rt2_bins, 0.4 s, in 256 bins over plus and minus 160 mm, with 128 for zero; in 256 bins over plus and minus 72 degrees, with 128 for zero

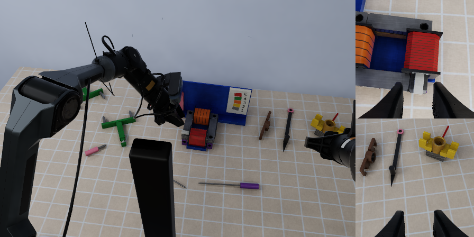R 287 -312 210, 71 -7 -70, -9 -100 0, 25. L 413 35 94, -1 -61 -79, -100 -6 6, 23. Camera -191 -49 766, 67 10 -74, 15 -99 0

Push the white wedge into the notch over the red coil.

0 128 128 128 128 128 128 191 124 122 130 156 138 178 193
